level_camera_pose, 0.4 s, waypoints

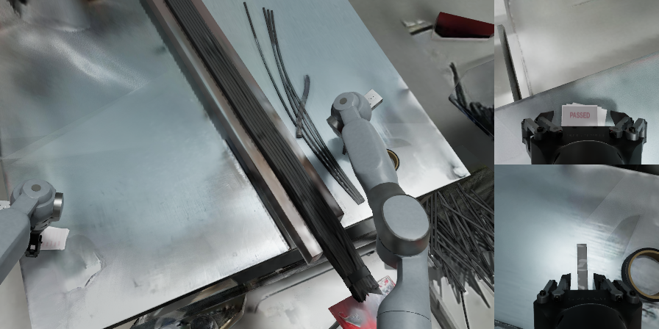R 340 1185 647, 30 92 24, 62 0 -78, 37. L -585 1188 334, -40 92 -1, -3 0 100, 92. Camera 1197, 0 90 43, 100 0 0
R585796412530592524562500422037 L354797333460592499497500600092

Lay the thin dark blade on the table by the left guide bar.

R585798412530592524562500422037 L354798334460592499497500600091
